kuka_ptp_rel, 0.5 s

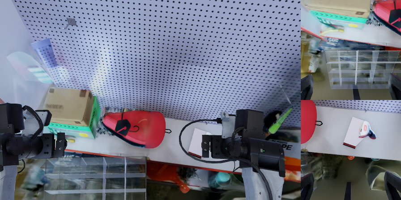R joints -11 75 90 -78 -5 -7, 277 -268 283, 46 1 -89, -4 -100 -3, 98. L joints 14 78 99 -84 7 11, 278 276 307, 46 -1 -89, 2 -100 2, 98. Camera 17 -12 886, 60 -5 -80, -3 -100 4

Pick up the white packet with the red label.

R: PTP_REL {A1 6.50, A2 -1.77, A3 -17.39, A4 15.94, A5 8.41, A6 13.70}
